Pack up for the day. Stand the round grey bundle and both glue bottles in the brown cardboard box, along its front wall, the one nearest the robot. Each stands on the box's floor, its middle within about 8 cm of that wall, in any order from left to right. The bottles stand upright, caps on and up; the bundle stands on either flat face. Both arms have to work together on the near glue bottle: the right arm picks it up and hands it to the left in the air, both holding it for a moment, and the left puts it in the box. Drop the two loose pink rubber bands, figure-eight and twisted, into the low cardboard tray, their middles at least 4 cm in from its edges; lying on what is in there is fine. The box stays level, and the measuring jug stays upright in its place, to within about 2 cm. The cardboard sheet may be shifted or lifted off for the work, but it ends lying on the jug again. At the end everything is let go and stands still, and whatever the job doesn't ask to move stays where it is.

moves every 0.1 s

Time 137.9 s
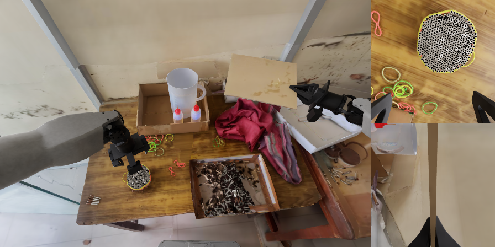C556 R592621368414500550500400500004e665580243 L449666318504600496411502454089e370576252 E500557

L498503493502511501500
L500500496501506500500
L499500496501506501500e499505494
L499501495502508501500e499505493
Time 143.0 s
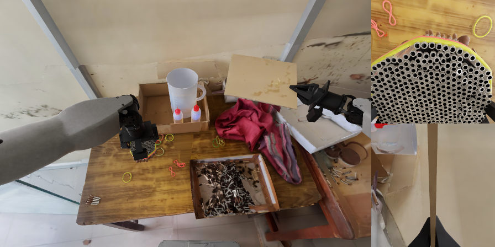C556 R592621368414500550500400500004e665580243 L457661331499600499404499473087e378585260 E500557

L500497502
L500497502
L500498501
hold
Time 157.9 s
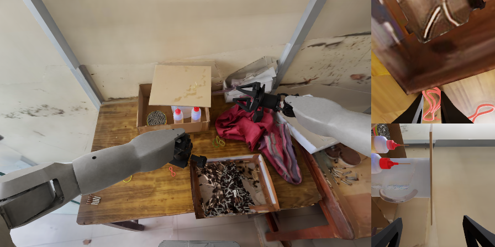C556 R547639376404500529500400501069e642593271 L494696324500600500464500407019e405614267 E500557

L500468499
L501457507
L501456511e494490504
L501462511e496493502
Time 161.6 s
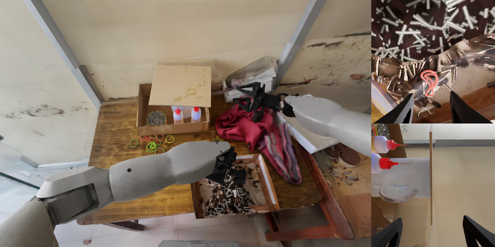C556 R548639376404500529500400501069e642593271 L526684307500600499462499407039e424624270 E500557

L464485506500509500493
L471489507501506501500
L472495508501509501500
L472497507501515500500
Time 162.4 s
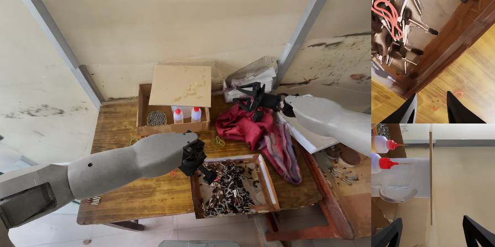C556 R548639376404500529500400501069e642593271 L501680312500600499429499430033e404613267 E500557

L467498509500516500500
L471498508500513500500
L478498507501511500500
L487499504501506500500
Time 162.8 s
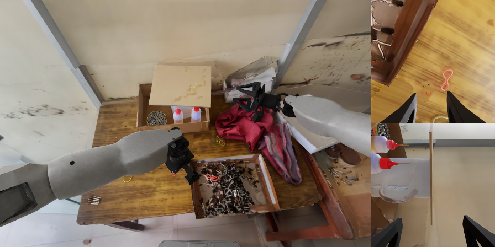C556 R548639376404500529500400501069e642593271 L491680315499600499418499443033e397608265 E500557

L490498503501505500500
L491498503501506500500e493490501
L490498504501506500500e492490501
L489497506501504500500
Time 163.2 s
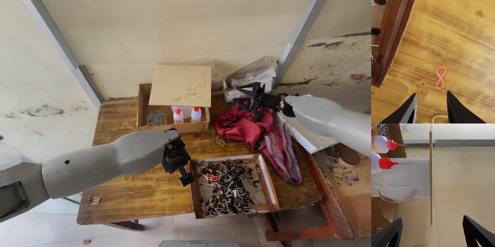C556 R548639376404500529500400501069e642593271 L488681314499600499414498450033e394605265 E500557

L491497505501504500500
L492498504501504500500
L492498504501504500500
L494498503500504500500
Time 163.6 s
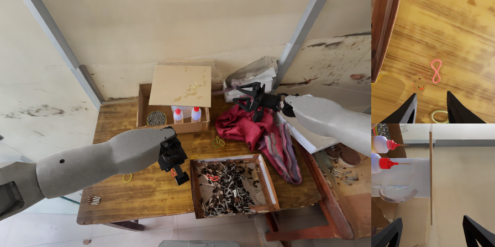C556 R548639376404500529500400501069e642593271 L485680316499600499411499454033e393604265 E500557

L496498503
L499498503
L499499502
hold
hold
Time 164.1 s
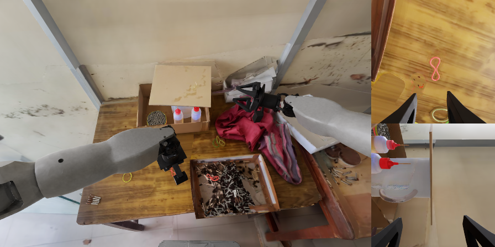C556 R548639376404500529500400501069e642593271 L485680316499600499410499456033e392603265 E500557

L499508500
L498516499501501499500
L498523498
L498525496
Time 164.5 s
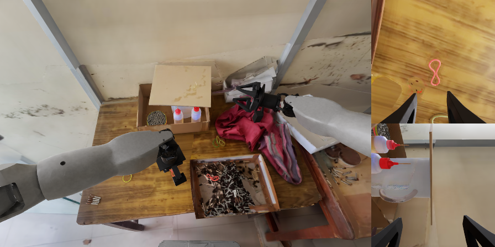C556 R548639376404500529500400501069e642593271 L484685317500600500410500456033e392604264 E500557

L499522497500501500500
L502511499
L501508499
L501509500
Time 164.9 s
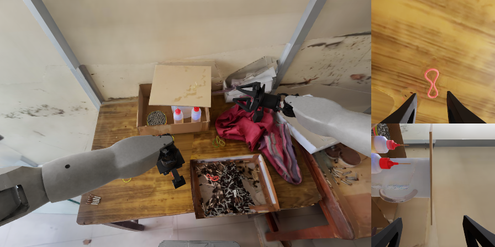C556 R548639376404500529500400501069e642593271 L483691316500600500410500457033e393606263 E500557

L501510500
L502509498
L502508499
L501507500
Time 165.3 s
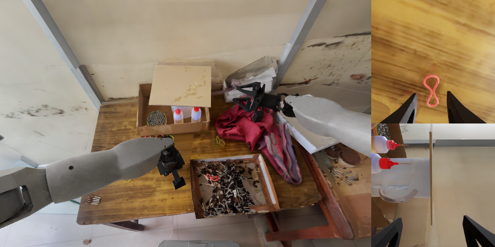C556 R548639376404500529500400501069e642593271 L483695316500600500410500456033e394607262 E500557

L501507499
L501506499
L501504499
L502502499
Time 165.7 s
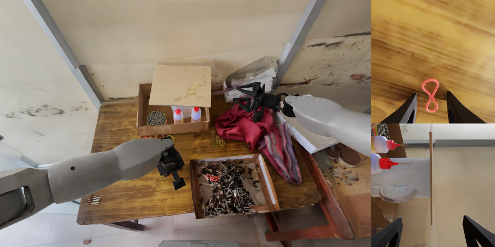C556 R548639376404500529500400501069e642593271 L483696316500600500410500456033e394608262 E500557

L502501499
L502501499
L502502500
L502501500
L502501499
L502501499
L502501499
L502501499
L502501499
L502501499
hold
L502502500500501500478
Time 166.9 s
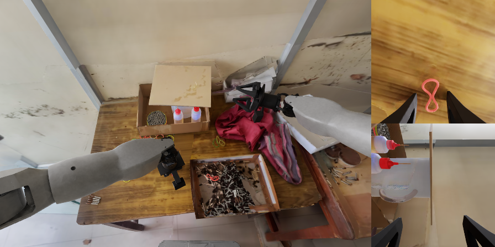C556 R548639376404500529500400501069e642593271 L483696317500600500410500457028e395608262 E500557

L501502499500501500478
L499502498500500501488
L497502497
L498502497
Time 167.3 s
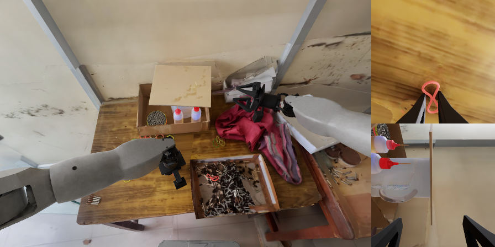C556 R548639376404500529500400501069e642593271 L484696317501600501410501457014e395608263 E500557

L498501497
L498492497
L498482497
L499469499
L501458505
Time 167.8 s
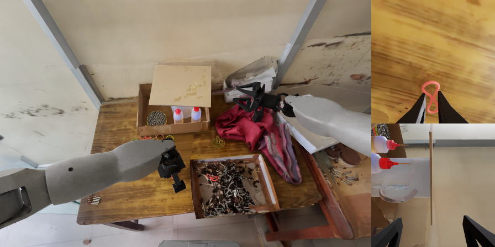C556 R548639376404500529500400501069e642593271 L483694313499600498409498458014e394607262 E500557

L501458509
L501463509
L501478505
L501488504
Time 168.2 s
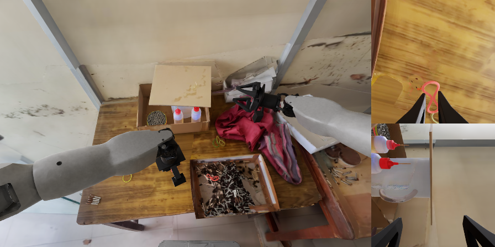C556 R548639376404500529500400501069e642593271 L484682316500600500409500458014e391603263 E500557

L501494503
L501494503
L501495502
L500496501
L500497501
L500497501
L500498501
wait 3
L511499496
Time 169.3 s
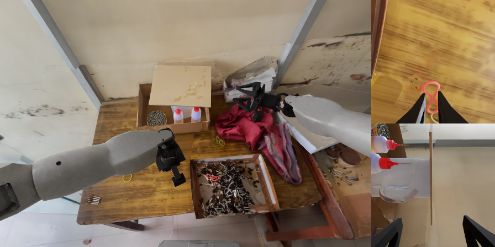C556 R548639376404500529500400501069e642593271 L484681315499600500410499457014e392603264 E500557

L521499492
L533499488
L540498486
L536499486
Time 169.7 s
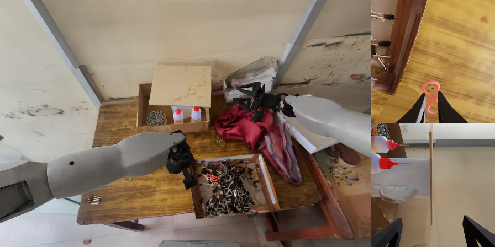C556 R548639376404500529500400501069e642593271 L495680312500600500410500457014e397607267 E500557

L534500485
L535500486
L538500485
L527500489
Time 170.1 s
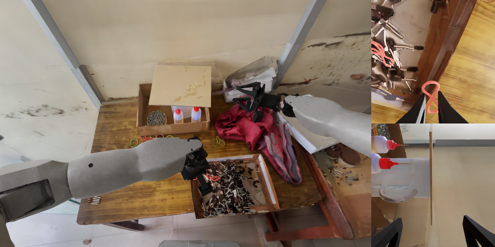C556 R548639376404500529500400501069e642593271 L507680307500600500410500457014e406612270 E500557

L526502490
L527506489
L533508487
L539510483
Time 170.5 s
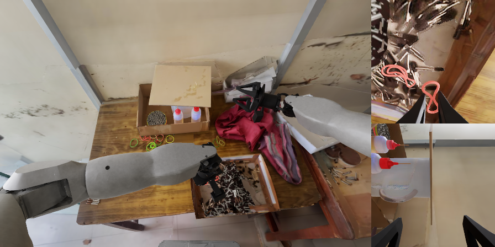C556 R548639376404500529500400501069e642593271 L518682303500600500410500457014e414616272 E500557

L537512485
L522509491e518503508
L514506494e511498508
L510503499
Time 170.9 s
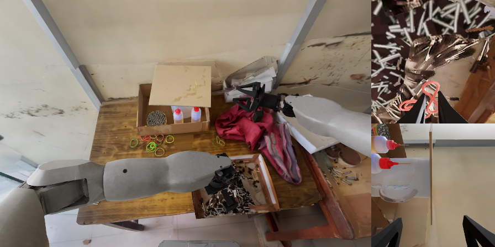C556 R548639376404500529500400501069e642593271 L526687297499600499409498458014e421619274 E500557

L508501503501500499522
L507500501501500499522
L503500500500500500514
hold
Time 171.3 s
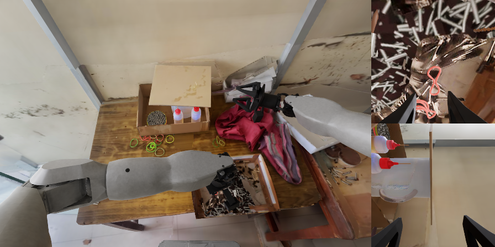C556 R548639376404500529500400501069e642593271 L527687298499600499409499458034e422619275 E500557

L496491498500500500535
L491482496500500500535
L483468493501500499522
L476461493501499500505
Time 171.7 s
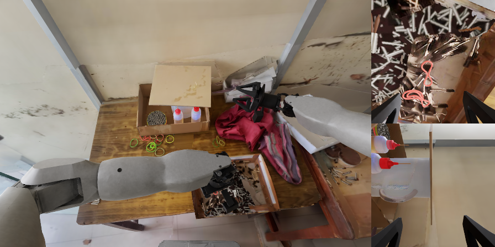C556 R548639376404500529500400501069e642593271 L524679295500600500409500458069e418616275 E500557

L473458491e470472506
L474459491e471469508
L479463497
L482472497
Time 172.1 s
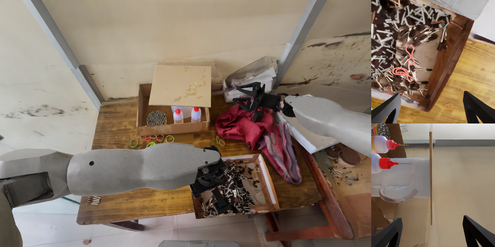C556 R548639376404500529500400501069e642593271 L515664293500600501410500457069e408607277 E500557

L490486497
L496495498e495491503
Le499494504
hold
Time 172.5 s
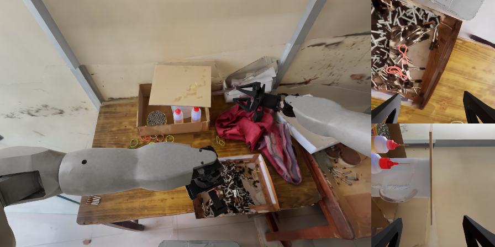C556 R548639376404500529500400501069e642593271 L512663291499600500409499458069e405604277 E500557

L501498502
L501498501
hold
hold
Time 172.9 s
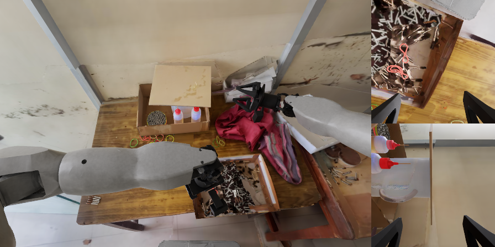C556 R548639376404500529500400501069e642593271 L513662291499600500410499457069e405604277 E500557

hold
hold
hold
hold
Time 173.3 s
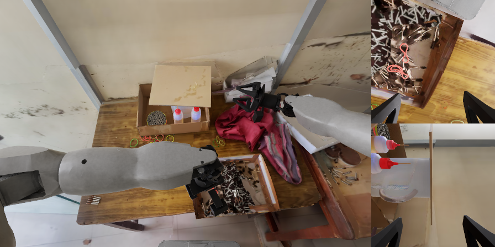C556 R548639376404500529500400501069e642593271 L513662291499600500410499457069e405604277 E500557

hold
hold
hold
hold
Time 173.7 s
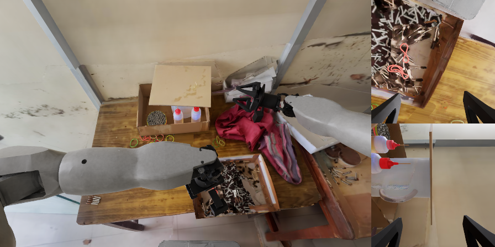C556 R548639376404500529500400501069e642593271 L513662291499600500410499457069e406604277 E500557

hold
hold
hold
hold
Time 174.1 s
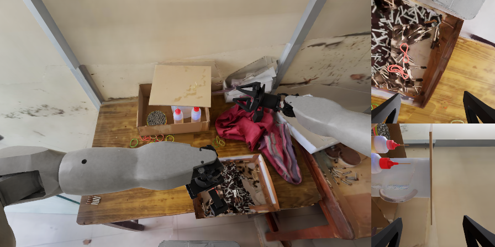C556 R548639376404500529500400501069e642593271 L513662291499600500410499457069e406604277 E500557

done
